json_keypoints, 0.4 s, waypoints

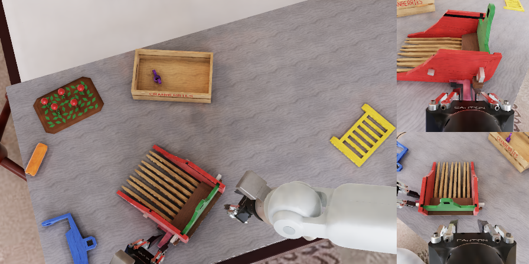R 392 -124 239, 33 26 -91, 64 -77 1, 41. L 359 55 99, 41 -58 -71, -77 -64 8, 25. Camera 164 15 1458, 32 -8 -95, -25 -97 0
{"right": {"points": [352.9, -155.0, 348.4, 372.6, -99.8, 239.3, 411.6, -147.3, 239.6]}, "left": {"points": [310.6, 124.6, 183.4, 342.1, 40.8, 100.4, 376.6, 69.4, 96.9]}}

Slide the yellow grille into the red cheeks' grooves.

{"right": {"points": [417.0, -292.7, 336.3, 409.8, -246.7, 218.5, 457.3, -312.0, 217.8]}, "left": {"points": [310.7, 124.6, 183.4, 342.1, 40.6, 100.4, 377.2, 69.8, 96.8]}}
